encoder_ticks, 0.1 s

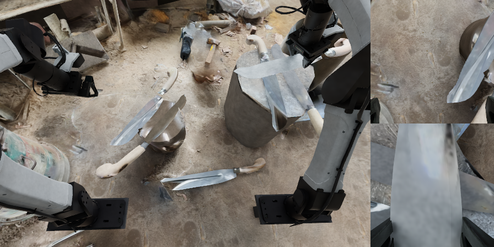R joints -3 132 139 -90 19 64, 456 -384 421, 9 -33 -94, -93 -36 4, 57. L joints 16 95 72 -49 11 22, 358 367 360, 33 -11 -94, -15 -99 6, 97. Camera -23 45 820, 49 -4 -87, -3 -100 3
2009,3549,3626,1025,2267,2771,57,2227,3130,2862,1488,2175,2302,97

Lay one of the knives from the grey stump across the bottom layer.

2011,3539,3614,1030,2265,2766,17,2227,3130,2862,1488,2173,2302,98
